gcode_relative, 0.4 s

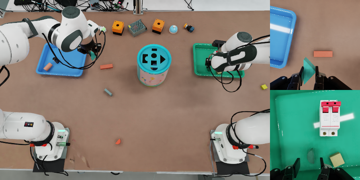R 445 -486 52, 11 0 -99, -16 -99 -2, 47. L 452 281 196, 11 2 -99, 15 -99 0, 27. Camera -98 3 1024, 36 2 -93, 1 -100 -2

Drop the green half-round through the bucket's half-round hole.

T1 G91 G1 X-0.1 Y-0.1 Z-2.2 A0.0 B0.0 C0.0 S47.7
T2 G91 G1 X-3.9 Y-53.5 Z18.3 A-0.1 B-0.3 C-2.8 S0.0
